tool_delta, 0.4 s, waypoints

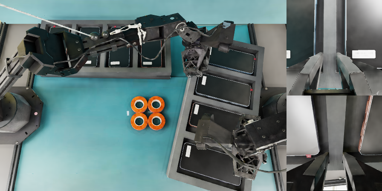R 275 571 16, 29 95 -10, 26 2 96, 16. L 203 582 282, 58 79 -18, -27 -2 -96, 16. Camera 694, -1 96 29, 100 1 0

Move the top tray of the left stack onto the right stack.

R499500505499498501484 L512501490501503501484
